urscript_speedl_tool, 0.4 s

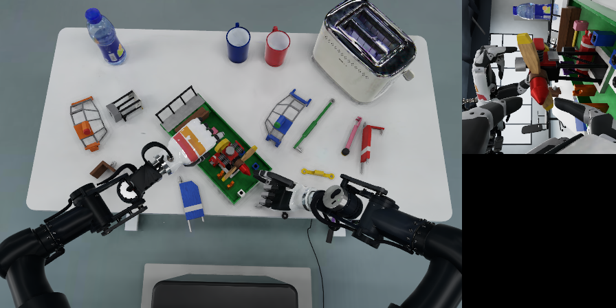R 65 913 222, -86 4 50, 5 100 0, 32, tips -8 104 205, -9 160 209, -16 119 145, -37 123 145, -55 128 144. L -51 882 292, 34 90 28, 66 -44 61, 54, tips -16 108 186, -13 188 188, 1 134 131, 21 141 129, 39 150 128. Camera 1023, 0 96 29, 100 0 0

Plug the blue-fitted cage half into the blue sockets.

speedl(in_tool([0.028, -0.014, 0.001, -0.06, -0.21, -0.42]), a=5) # right
rq_move(178) # right
set_thumb([0.000, 0.000, 0.000]) # right
set_index([0.000, 0.000, 0.000]) # right
set_middle([0.000, 0.000, 0.000]) # right
set_ring([0.000, 0.000, 0.000]) # right
set_little([0.000, 0.000, 0.000]) # right
speedl(in_tool([0.061, -0.081, -0.090, 0.14, -0.20, -0.39]), a=5) # left
rq_move(94) # left
set_thumb([0.000, 0.000, 0.000]) # left
set_index([0.000, 0.000, 0.000]) # left
set_middle([0.000, 0.000, 0.000]) # left
set_ring([0.000, 0.000, 0.000]) # left
set_little([0.000, 0.000, 0.000]) # left
